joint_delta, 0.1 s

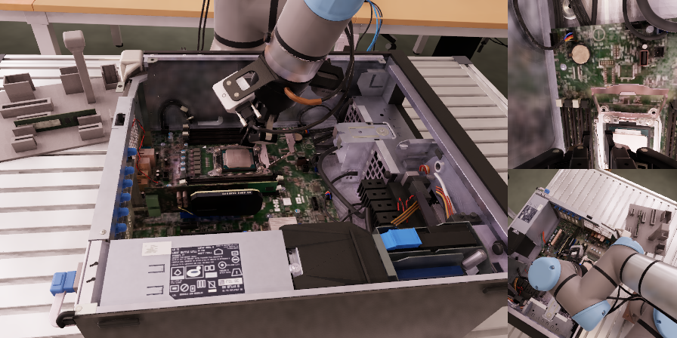R joints 76 -99 140 -121 -107 79, 287 -12 54, -25 -24 -94, 97 -5 -24, 19. Camera 771 -91 474, -68 13 -72, 12 99 7

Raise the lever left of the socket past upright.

R498498506495499498501
